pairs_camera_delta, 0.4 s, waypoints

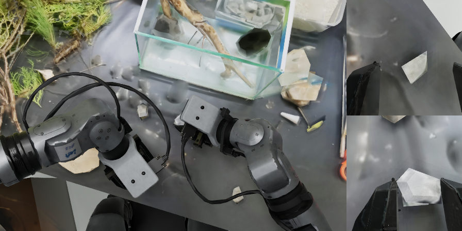R 20 10 695, -69 -17 71, 42 -89 19, 28. L -63 113 654, 31 60 74, -78 60 -16, 48. Camera 713, 6 -18 -98

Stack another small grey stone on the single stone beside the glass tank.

R: position x=-1 y=+1 z=+2 rotation rx=-0.2 ry=-0.1 rz=-0.1 grip=-27 | L: position x=-1 y=+7 z=+28 rotation rx=+0.1 ry=-0.9 rz=-2.0 grip=-9
